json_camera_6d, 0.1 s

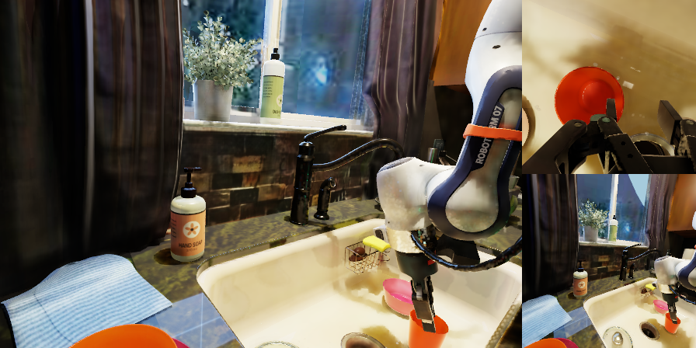R 360 310 551, 25 97 8, -54 20 -82, 44. Camera 509, 7 -98 -20
{"arm": {"position": [0.360, 0.310, 0.551], "rotation": [0.803, -0.161, -0.573, -0.541, 0.205, -0.816], "gripper": 0.044}}

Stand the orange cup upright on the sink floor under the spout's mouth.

{"arm": {"position": [0.358, 0.310, 0.556], "rotation": [0.800, -0.153, -0.580, -0.545, 0.219, -0.809], "gripper": 0.044}}
